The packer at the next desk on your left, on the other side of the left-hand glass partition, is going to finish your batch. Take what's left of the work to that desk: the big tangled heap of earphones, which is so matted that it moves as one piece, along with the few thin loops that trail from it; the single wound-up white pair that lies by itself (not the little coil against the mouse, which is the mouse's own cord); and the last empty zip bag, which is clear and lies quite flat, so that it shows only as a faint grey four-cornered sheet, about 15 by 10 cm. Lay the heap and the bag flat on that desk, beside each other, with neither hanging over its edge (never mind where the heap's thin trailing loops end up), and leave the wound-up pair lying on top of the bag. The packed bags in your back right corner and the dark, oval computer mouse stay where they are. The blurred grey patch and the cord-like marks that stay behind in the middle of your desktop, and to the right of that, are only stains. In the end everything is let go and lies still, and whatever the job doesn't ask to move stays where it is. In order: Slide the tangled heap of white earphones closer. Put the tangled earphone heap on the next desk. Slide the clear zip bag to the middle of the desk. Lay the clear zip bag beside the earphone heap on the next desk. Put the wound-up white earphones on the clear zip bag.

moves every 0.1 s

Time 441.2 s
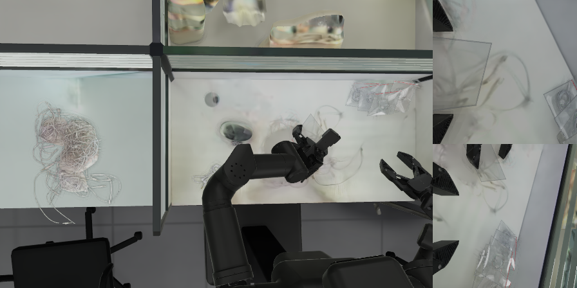C593 R668752234473571565592500539064e663721115 L614796255535581547580500440107e517702219

L500504499
L501504500
L501504499
L501504499e499509494
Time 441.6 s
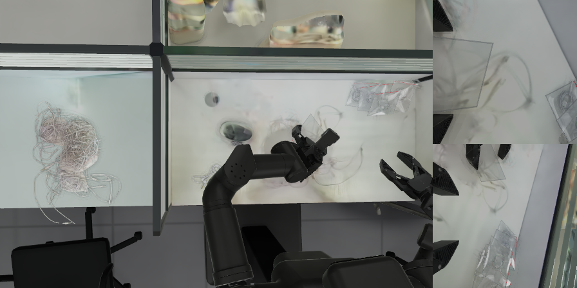C593 R668752234473571565592500539064e663721115 L614797256535581547580501440107e517703218

L501505499e498510494
L500505499
L499506499
L500500500
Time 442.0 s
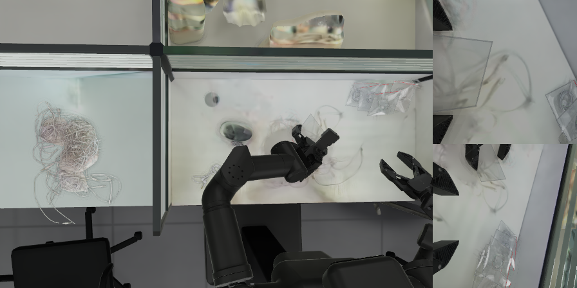C593 R668752234473571565592500539064e663721115 L614798256535581547580500440109e517705217

L500500500
hold
hold
L500500500500500500493
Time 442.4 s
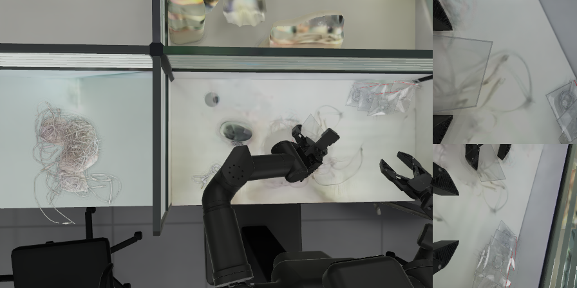C593 R668752234473571565592500539064e663721115 L614798256535581547580500440109e517705217

L500499500500500500493
L500498500500500500490
L499499499500500500492
L499499500500500500489e496505496
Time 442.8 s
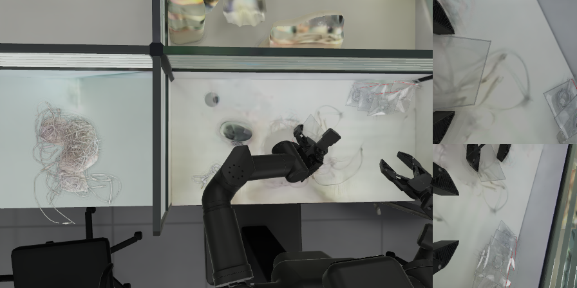C593 R668752234473571565592500539064e663721115 L615796256536581547580500440101e517705217

L498500500500500500491e496506495
L498501500500499500488
L498502499500500500490
L498501498500500500489
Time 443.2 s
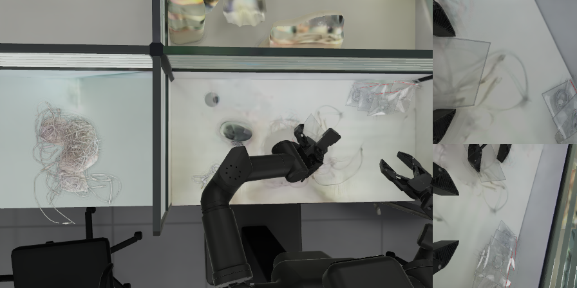C593 R668752234473571565592500539064e663721115 L615796256536580548580500440098e516706216

L498501498500500500489
L499499499
L500495499
L500486499
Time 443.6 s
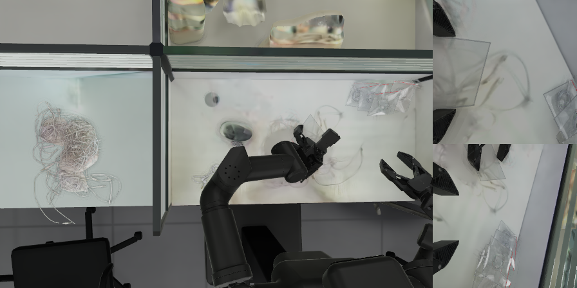C593 R668752234473571565592500539064e663721115 L614795255535581547580500440098e515706216

L501476501e493497501
L502466503e491494503
L502461502
L503474501
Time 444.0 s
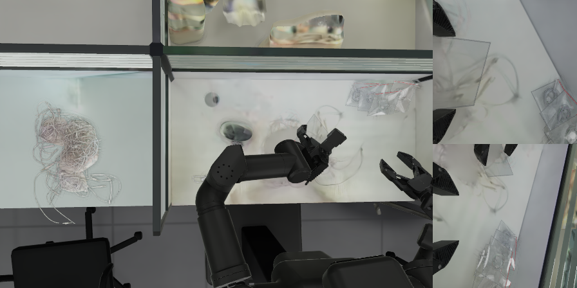C593 R668752234473571565592500539064e663721115 L614784255535581547580500440098e512703217

L502488503
L500498501
L501498501
L501498500
L501498501
L501498501
hold
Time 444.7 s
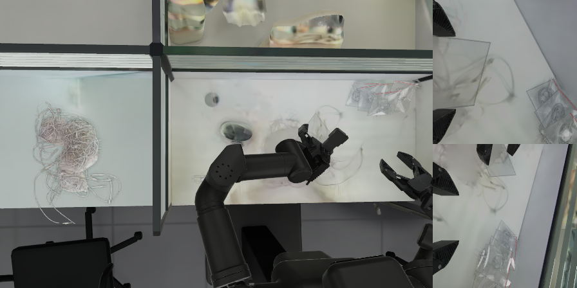C593 R668752234473571565592500539064e663721115 L614783256536580548580500440098e512702218

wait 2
L495486503499500501490
L489472506
L483454514499499501490
L479447514498499502490
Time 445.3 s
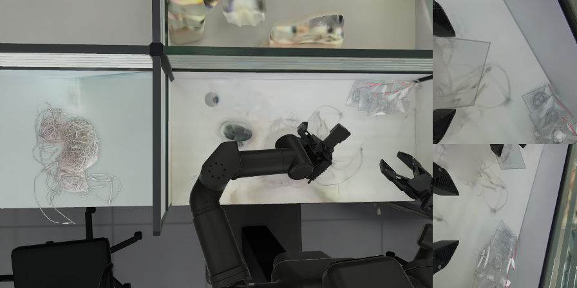C593 R668752234473571565592500539064e663721115 L609771258533583545581500441098e507695220

L477435519498500502490
L475430520498500502490
L473426523499499502490
L474426521499499502490
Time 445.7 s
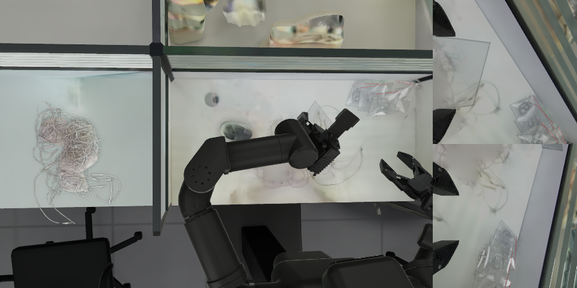C593 R668752234473571565592500539064e663721115 L599745264530586540581499441098e499679224

L470428521499499502490
L465430521499499502490e481444498
L456436520498499502490e477446492
L449440519499498503490
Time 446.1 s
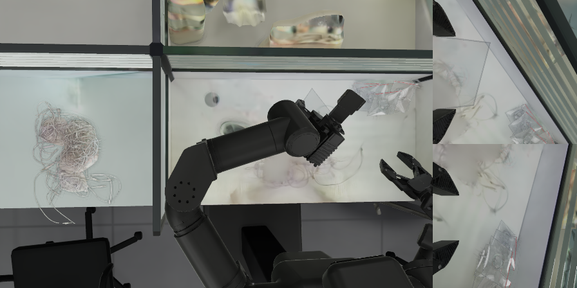C593 R668752234473571565592500539064e663721115 L584719270528589536581499441098e491660222

L441449516502494501490
L438454513506490499490
L432466507507489498490
L430473503508489497490e449491455
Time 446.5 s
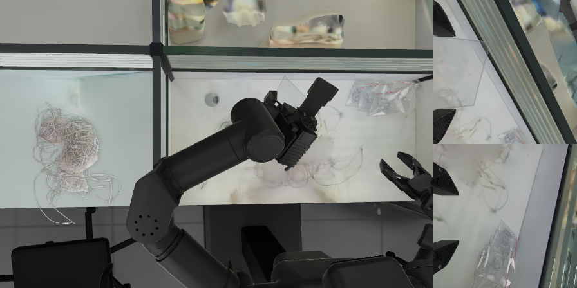C593 R668752234473571565592500539064e663721115 L558702274524586545588501452098e474653211

L426482501507489497490e450495449
L424486500507490498490
L423490499507490498490
L424489499507490497490
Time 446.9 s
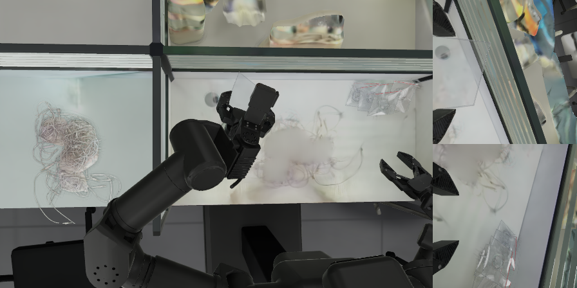C593 R668752234473571565592500539064e663721115 L528696275520580557594501465098e457654190

L425491498506490497490
L424493498506489498490
L424495497506489498490
L424496497505489498490
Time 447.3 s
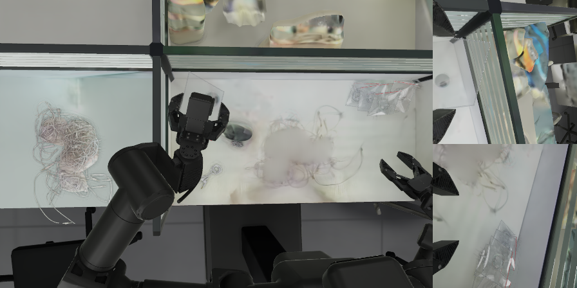C593 R669752234473571565592500539064e663721115 L498693275514574566598500479098e448658170

L422498496502488499490
L422499496501487500490
L422499497501487500490
L423500496501488500490
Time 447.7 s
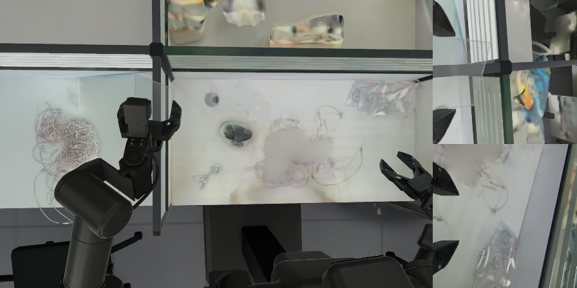C593 R669752234473571565592500539064e663721115 L467693275503572569600500495098e446660159

L423504495501487500490
L423507493501487500490
L428522487500486500490
L433534483500485500490
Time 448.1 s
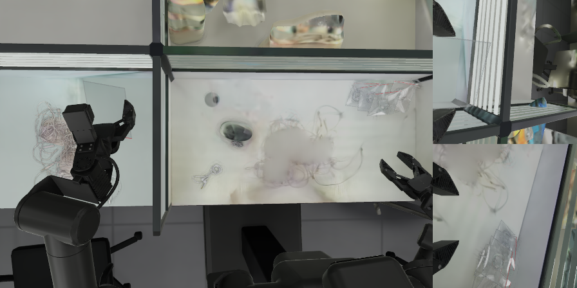C593 R669752234473571565592500539064e663721115 L437697272490571570599500514098e446662152

L451553476497492499490
L464564472495498499490e502517479
L482572469494500499490e503519478
L496571472495501498490
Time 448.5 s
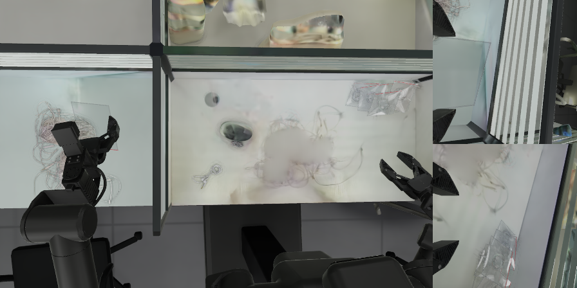C593 R669752234473571565592500539064e663721115 L424722262488574566598500518098e447668143

L503574471495502499490
L503576468495501499490
L505577467495501499490
L504577467495501499490
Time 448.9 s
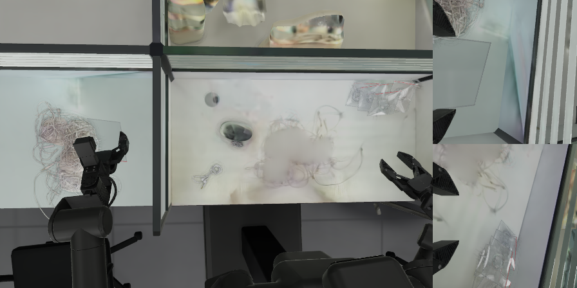C593 R669752234473571565592500539064e663721115 L425750252489577563599500516098e449671136

L505577466494501499490
L503577465494501499490
L503570473495501499490e499511510
L502564478496500499490e497511517
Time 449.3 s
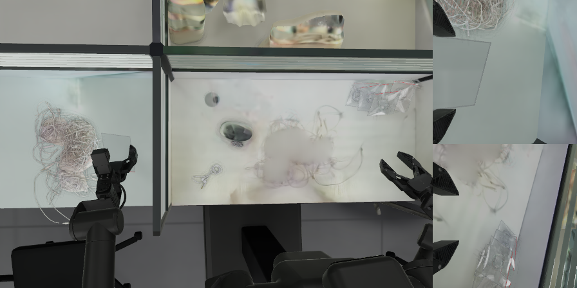C593 R669752234473571565592500539064e663721115 L426777241491580559599500515098e449674138

L501549491
L500542494
L499530496
L499522495
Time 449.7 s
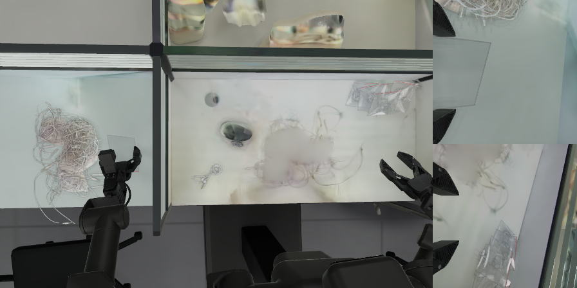C593 R669752234473571565592500539064e663721115 L426792240491581559599499515098e447674148

L499511497
L499505497
L499502498
hold
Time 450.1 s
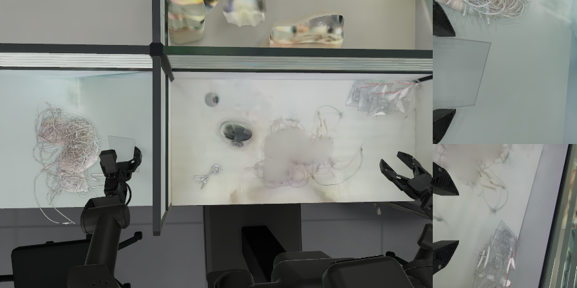C593 R669752234473571565592500539064e663721115 L426794239491581558599500515098e447674152

hold
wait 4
L500502500
L500505500
L500504499499500500514
